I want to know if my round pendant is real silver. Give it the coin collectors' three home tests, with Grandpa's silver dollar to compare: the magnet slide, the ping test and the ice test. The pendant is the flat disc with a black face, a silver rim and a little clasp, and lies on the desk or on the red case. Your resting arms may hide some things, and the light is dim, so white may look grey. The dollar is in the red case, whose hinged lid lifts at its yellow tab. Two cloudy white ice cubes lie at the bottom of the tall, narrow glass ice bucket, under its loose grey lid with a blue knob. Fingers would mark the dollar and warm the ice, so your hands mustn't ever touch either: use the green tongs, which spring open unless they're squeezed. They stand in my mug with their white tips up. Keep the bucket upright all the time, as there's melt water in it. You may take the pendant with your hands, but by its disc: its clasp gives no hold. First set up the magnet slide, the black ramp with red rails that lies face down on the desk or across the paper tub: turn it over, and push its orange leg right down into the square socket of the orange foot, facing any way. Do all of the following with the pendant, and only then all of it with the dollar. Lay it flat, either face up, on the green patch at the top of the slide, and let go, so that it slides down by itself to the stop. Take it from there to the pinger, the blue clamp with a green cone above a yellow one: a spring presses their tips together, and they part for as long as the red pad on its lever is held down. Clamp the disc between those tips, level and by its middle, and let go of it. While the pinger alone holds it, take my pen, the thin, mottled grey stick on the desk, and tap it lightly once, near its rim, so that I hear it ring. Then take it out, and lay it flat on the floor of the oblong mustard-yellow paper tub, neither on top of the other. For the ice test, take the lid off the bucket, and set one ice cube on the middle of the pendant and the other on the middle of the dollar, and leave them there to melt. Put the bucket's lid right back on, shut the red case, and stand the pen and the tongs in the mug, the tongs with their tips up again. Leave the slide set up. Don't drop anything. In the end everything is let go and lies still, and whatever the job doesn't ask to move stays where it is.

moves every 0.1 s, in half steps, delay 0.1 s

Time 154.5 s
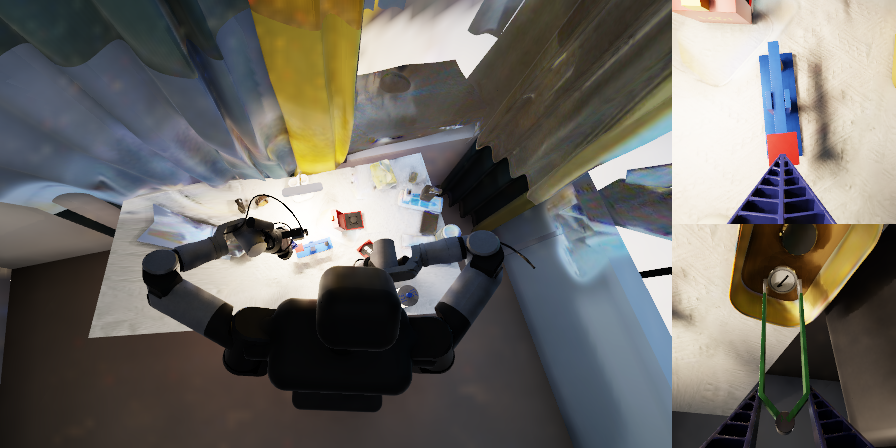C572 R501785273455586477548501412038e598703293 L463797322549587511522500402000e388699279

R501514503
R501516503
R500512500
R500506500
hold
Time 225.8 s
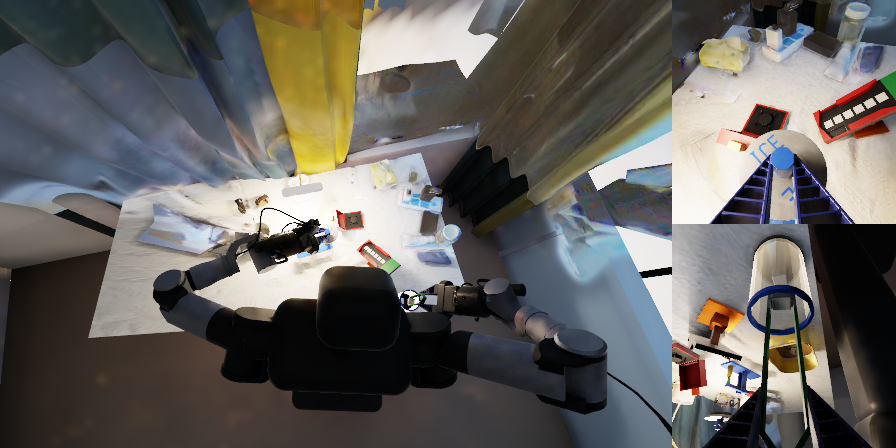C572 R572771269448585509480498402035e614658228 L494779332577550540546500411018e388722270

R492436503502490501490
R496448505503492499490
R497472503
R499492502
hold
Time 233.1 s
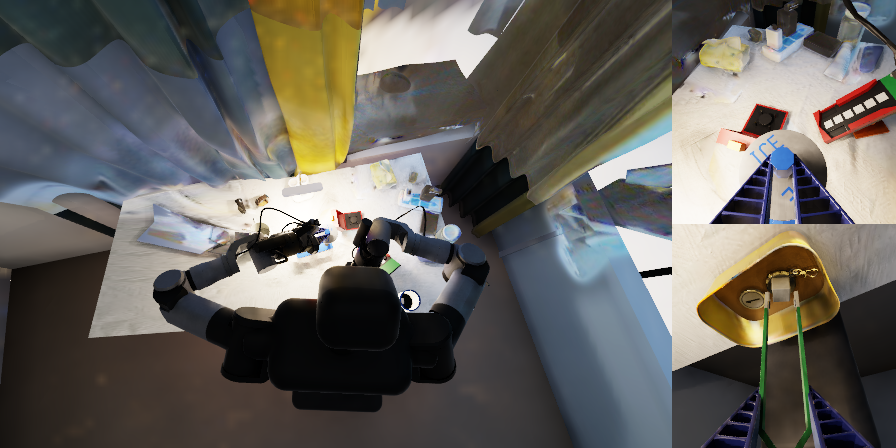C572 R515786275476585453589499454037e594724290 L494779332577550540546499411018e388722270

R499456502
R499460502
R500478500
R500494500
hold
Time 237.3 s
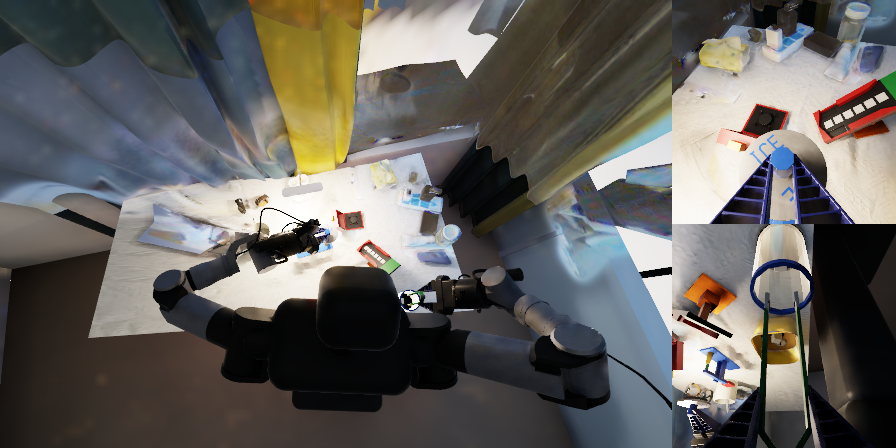C572 R569767270448586501498500400037e612654232 L494779332577550540546499411018e388722270

R496550500
R496530498
R498526499498502499500
R499530502
R497528503
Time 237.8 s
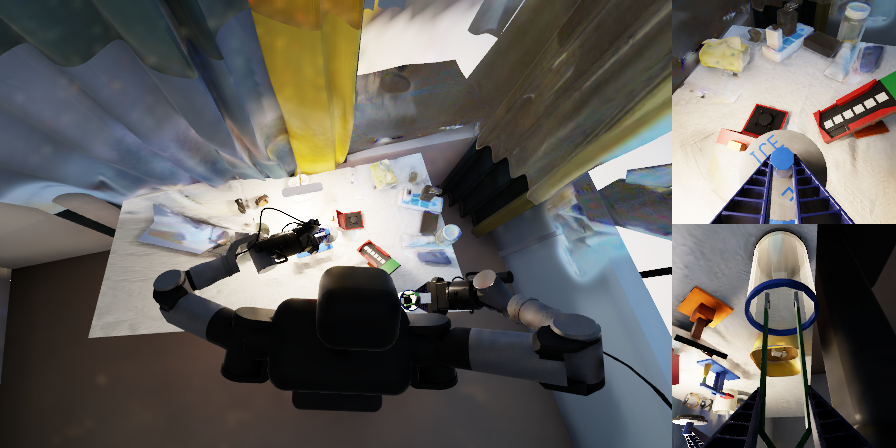C572 R568777270448586502496500400037e617661236 L494779332577550540546499411018e388722270

R499522502
R499518502
R499516502500502500500
R499514502
R500514500
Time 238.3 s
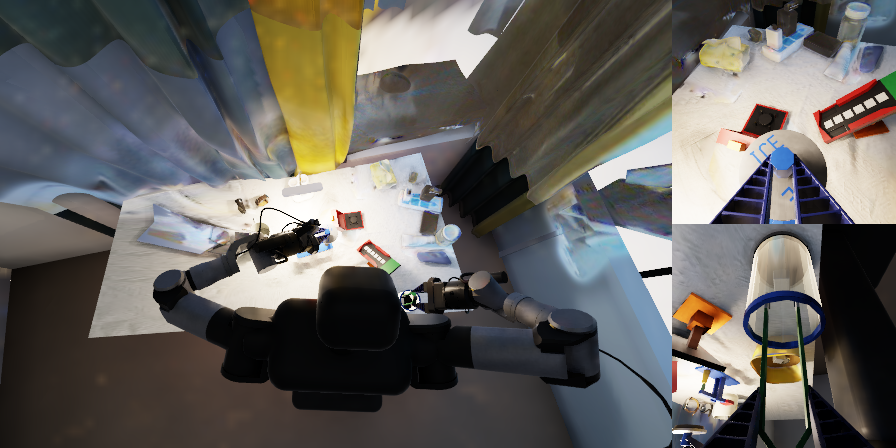C572 R567782270448586502496500400037e619666239 L494779332577550540546499411018e388722270

R500514500
R500514500
R500508500
hold
hold
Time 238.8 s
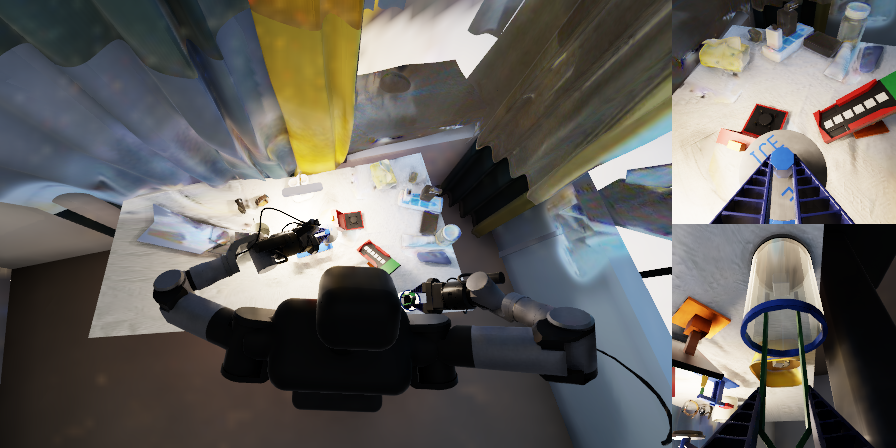C572 R567784270448586502495500400037e621668240 L494779332577550540546499411018e388722270

hold
R500510500
R497518501501498498500
R497520501
R497518501
R500516500
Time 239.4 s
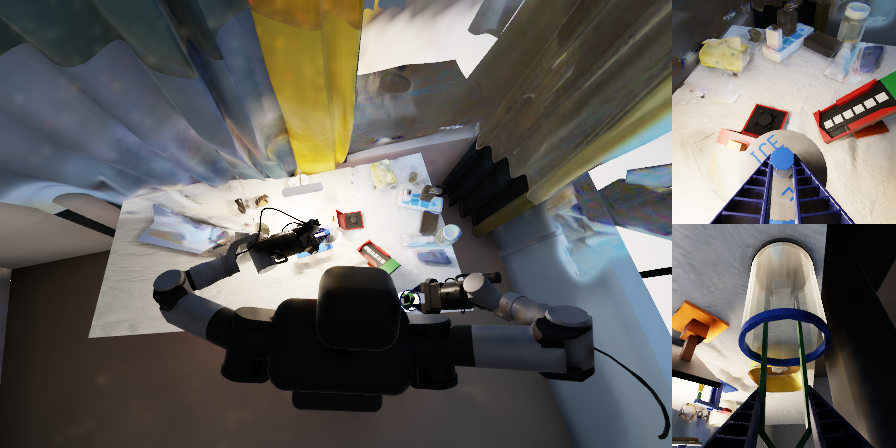C572 R566788270449586502496500400037e622671241 L494779332577550540546499411018e388722270

R500508500
R502508501
R502512501
R500514500
R501512498
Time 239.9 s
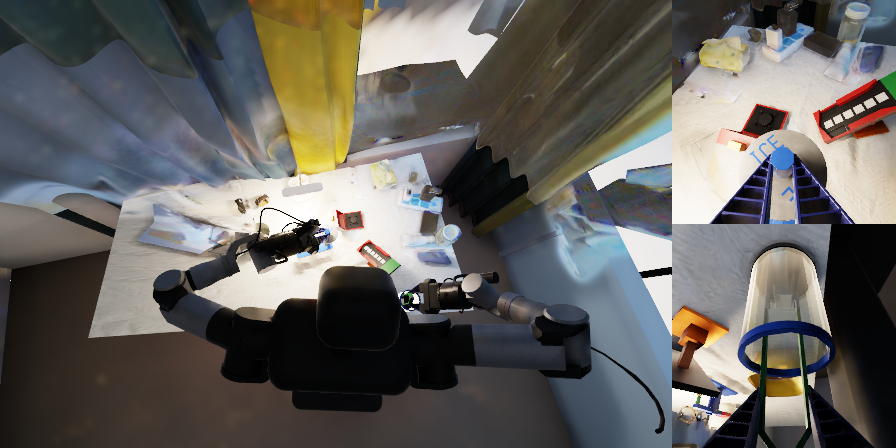C572 R566791270449586502496500400037e623674241 L494779332577550540546499411018e388722270

R501508498
hold
hold
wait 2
R500500500500500500490
hold
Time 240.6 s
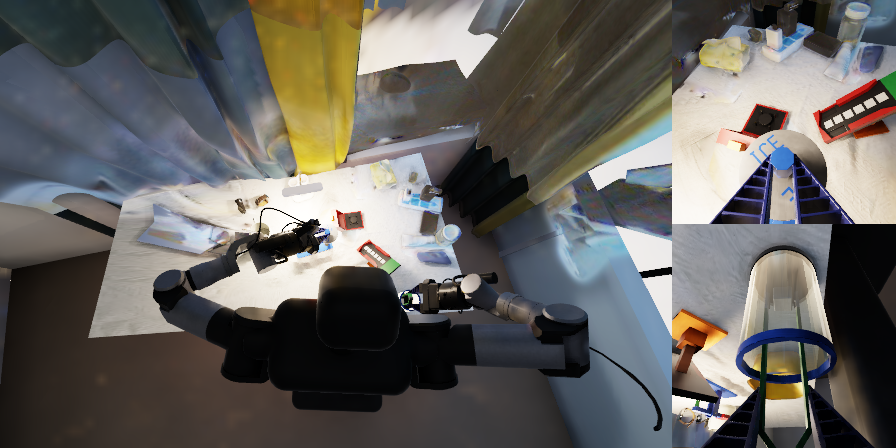C572 R566792270449586502496500400037e623675242 L494779332577550540546499411018e388722270

R500500500500500500464
R500500500500500500465
R500500500500500500466
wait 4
R503478499
R506458501
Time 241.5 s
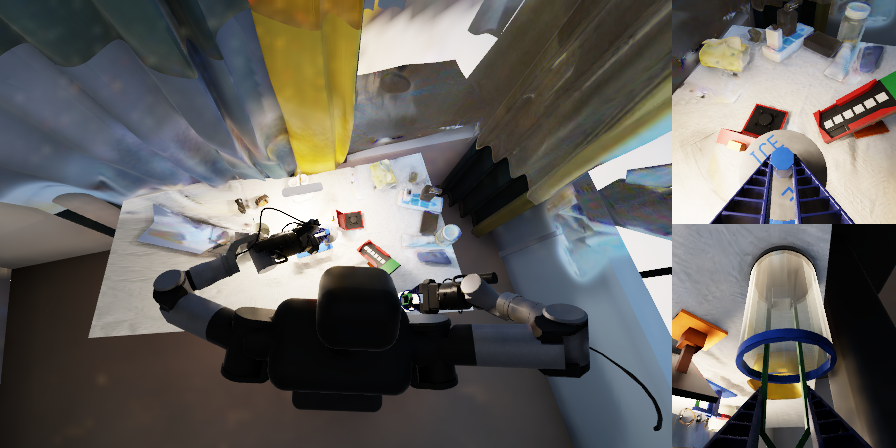C572 R567791270449586502496500400035e622674241 L494779332577550540546499411018e388722270

R505438498
R504428500
R505424498
R503422497
R503422499500496500490
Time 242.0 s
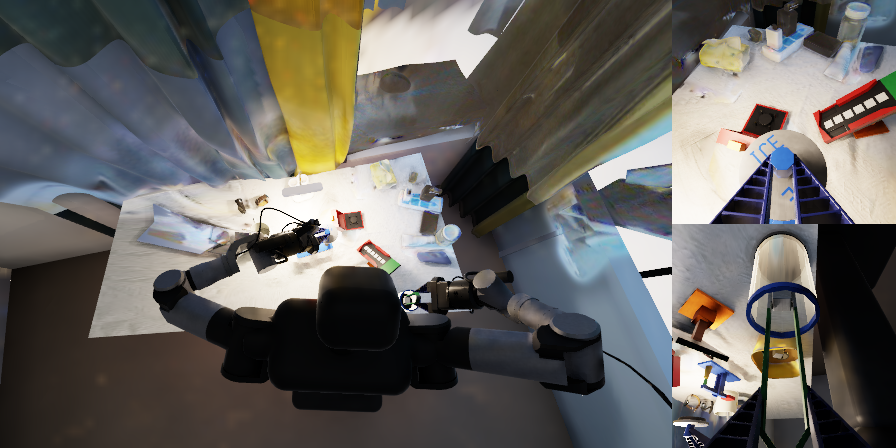C572 R569775270449586502496500400035e616660236 L494779332577550540546499411018e388722270

R502422501502492501490
R486436503502486501490
R468450504500480500490
R451474503500474500490
R444492504502470501490
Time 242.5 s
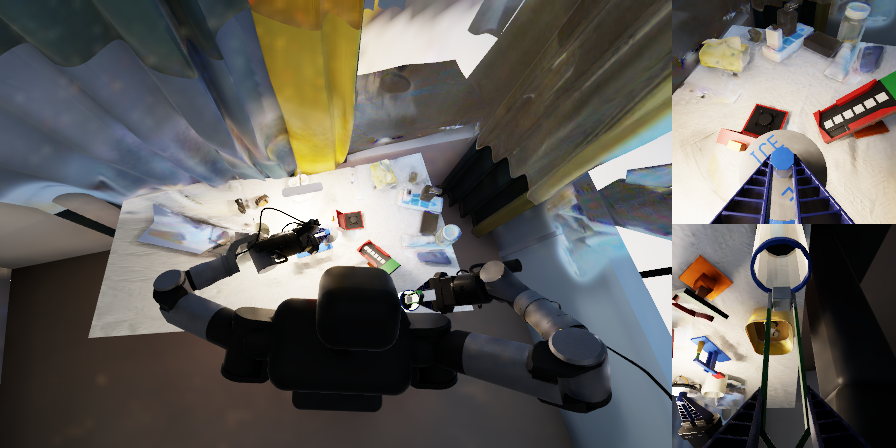C572 R565759270449586496507499400035e609651231 L494779332577550540546499411018e388722270

R436498501501468503490
R437498503502468501490
R436502503502468501490
R436506503499468502490
R434512502499466502490
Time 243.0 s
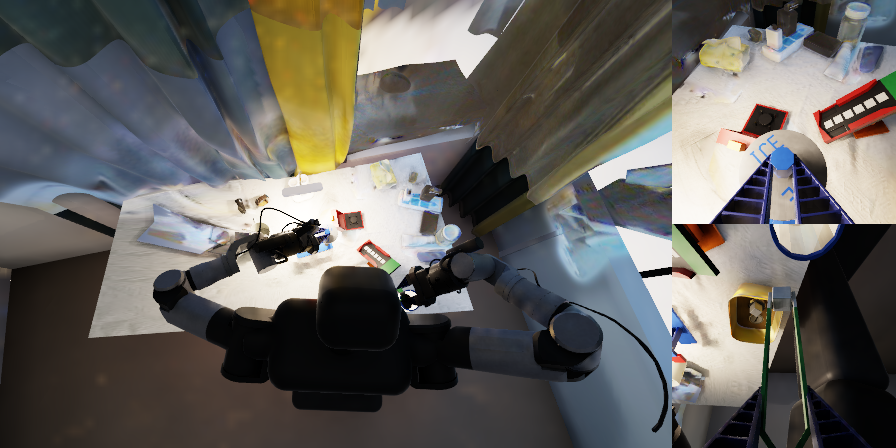C572 R550759271452586482533499406035e616663242 L494779332577550540546499411018e388722270

R434514506504466502490
R432516510505468504490
R431520509503468503490
R432524505500468500490
R435524504500466500490
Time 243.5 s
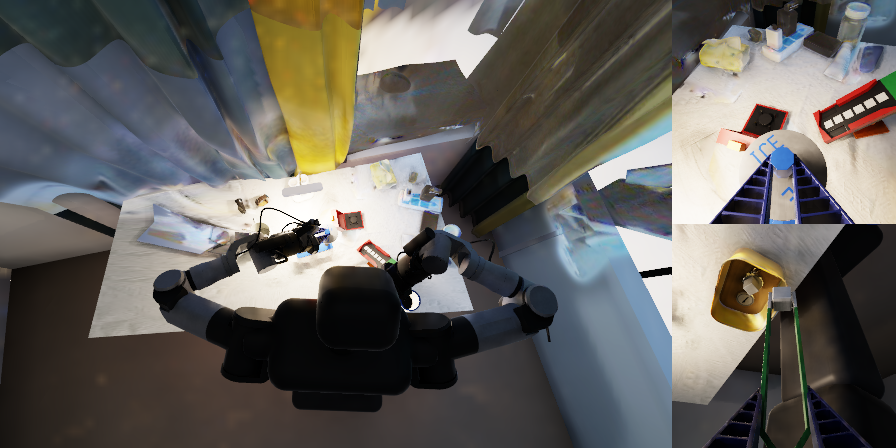C572 R533765272459586469559499419035e620705263 L494779332577550540546499411018e388722270

R437526505499468502490
R437526505500470500490
R437526505500468500490e412554573
R442524503500470500490e415544559
R462516503500482500490
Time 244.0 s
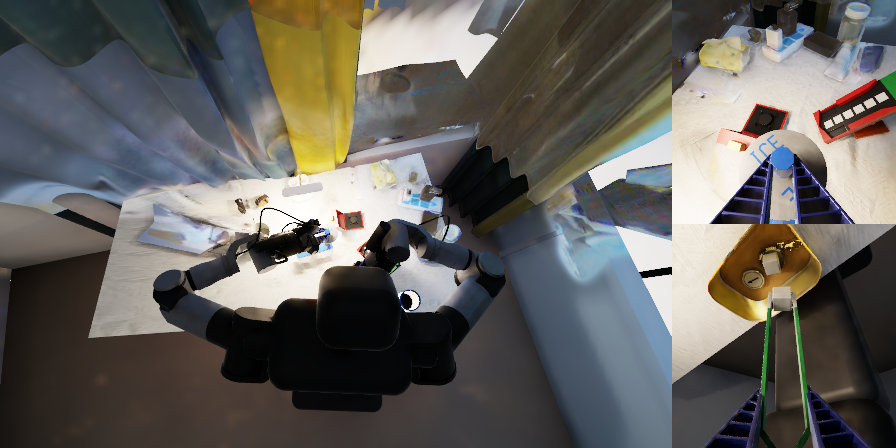C572 R516772273469586459580500440035e601721284 L494779332577550540546499411018e388722270

R472512503500486500490
R472512503500484500490
R471512502500486500490
R477510503501488498490
R486506503501492498490e479490517
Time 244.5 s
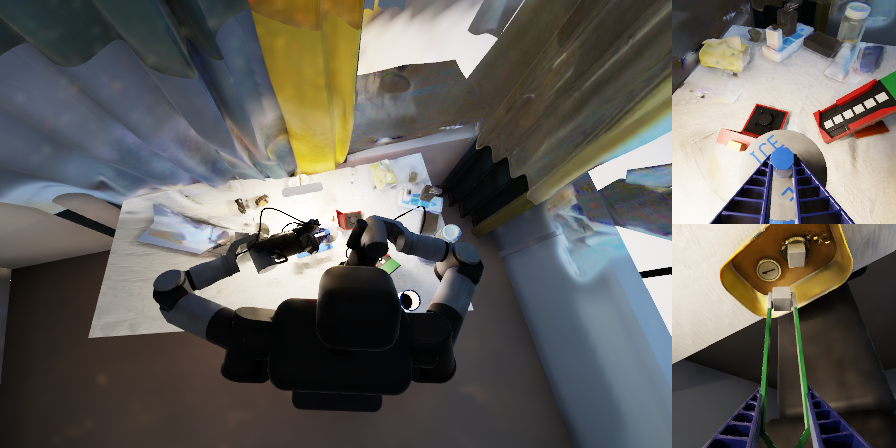C572 R508775273475586455587500452035e589725292 L494779332577550540546499411018e388722270

R488506502500494500490e487488514
R490506502500494500490
R488504502500494500490
R488504502500494500490
R488506502500494500490
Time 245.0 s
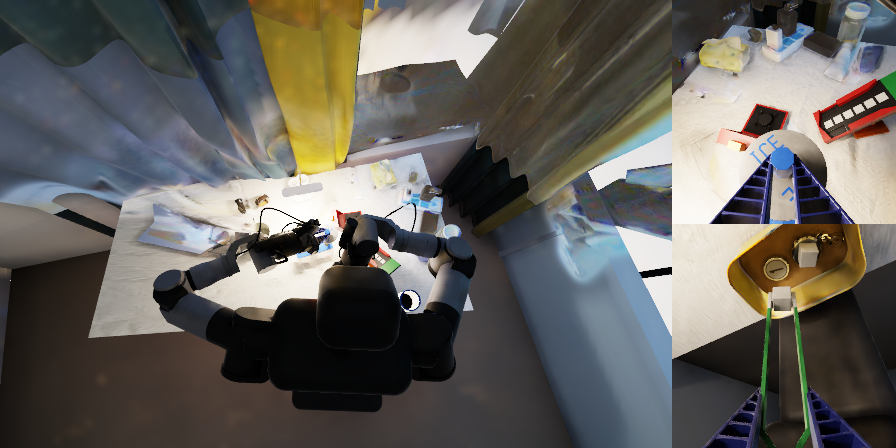C572 R505777274478586454590500457035e584724295 L494779332577550540546499411018e388722270

R491504500500494500490
R496502500
Re500490504
Re503490503
hold
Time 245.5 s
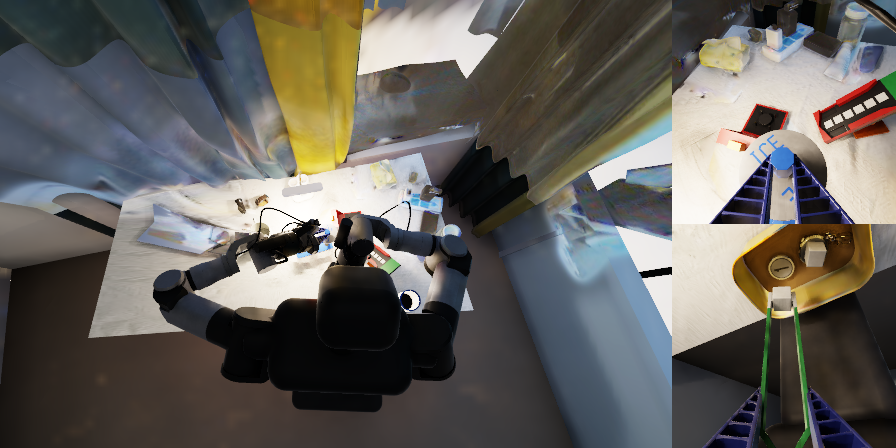C572 R503777274479586453591500459035e581724296 L494779332577550540546499411018e388722270

hold
hold
R502522501
R500540500
R501536498
R499528497
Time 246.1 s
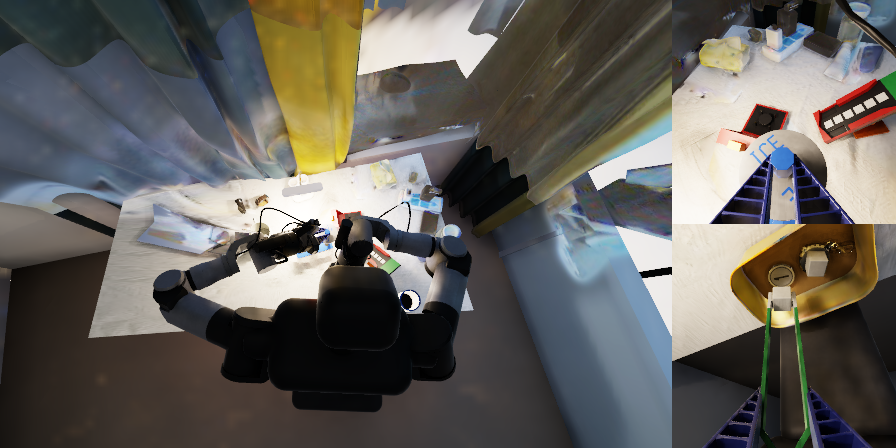C572 R503782274479586453591500459035e581726296 L494779332577550540546499411018e388722270

R499526497
R499524497
R498520499
R498516499
R499512497
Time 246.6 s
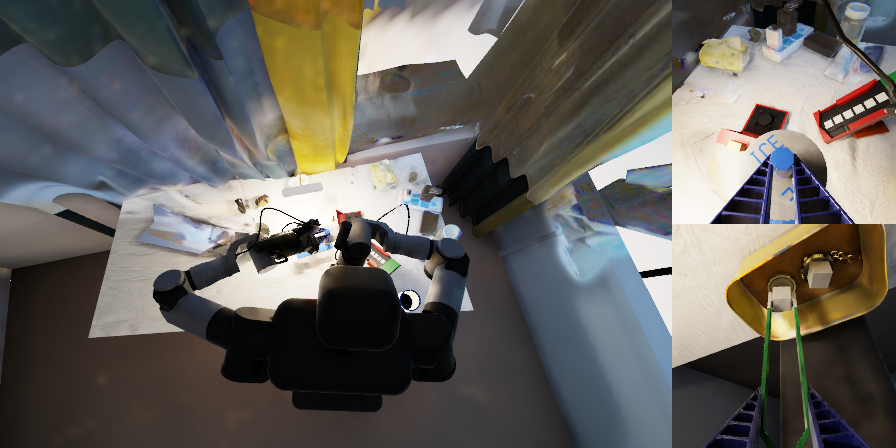C572 R503788274479586453591500459035e581728294 L494779332577550540546499411018e388722270

R499512497
R499514497
R498514499
R500510500
R500504500
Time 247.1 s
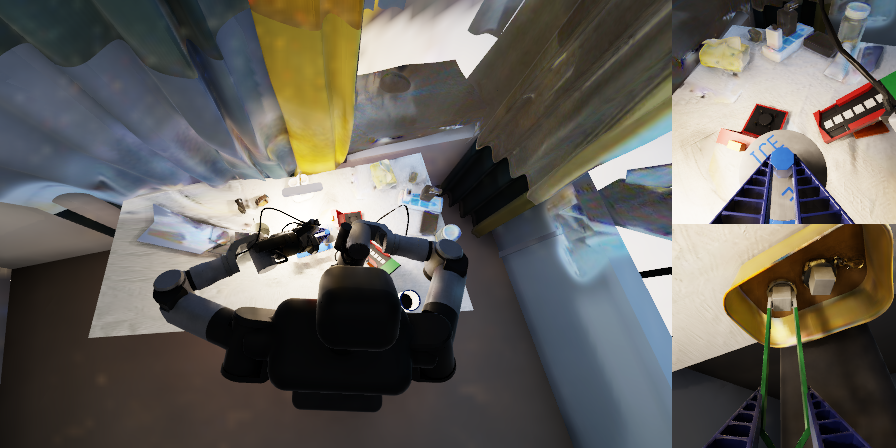C572 R503791274479586453591500459035e581730294 L494779332577550540546499411018e388722270

hold
hold
hold
R501500498500500500509
hold
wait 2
